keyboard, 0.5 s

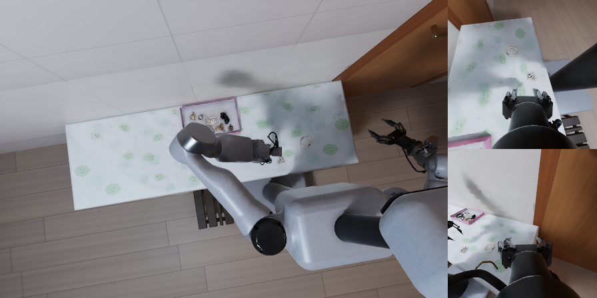R 712 1054 197, -45 62 65, 84 3 54, 88. L 254 1221 68, 39 92 1, 2 0 -100, 53. Camera 1284, 0 100 8, 100 0 0

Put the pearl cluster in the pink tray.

L> d24 f1 s12 e3 l1
